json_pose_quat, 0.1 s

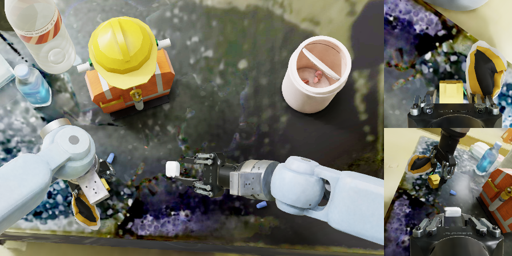R 422 -7 120, 38 66 -64, 92 -22 32, 34. L 446 187 23, 0 0 -100, -35 94 0, 58. Camera 160 19 1231, 30 -6 -95, -19 -98 0
{"right": {"position": [0.422, -0.007, 0.120], "rotation": [0.128, -0.669, -0.611, -0.404], "gripper": 0.034}, "left": {"position": [0.446, 0.187, 0.023], "rotation": [0.002, 0.177, -0.984, 0.000], "gripper": 0.058}}

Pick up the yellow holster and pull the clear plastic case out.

{"right": {"position": [0.423, -0.007, 0.120], "rotation": [0.128, -0.668, -0.611, -0.404], "gripper": 0.000}, "left": {"position": [0.445, 0.186, 0.030], "rotation": [0.001, 0.173, -0.985, 0.001]}}
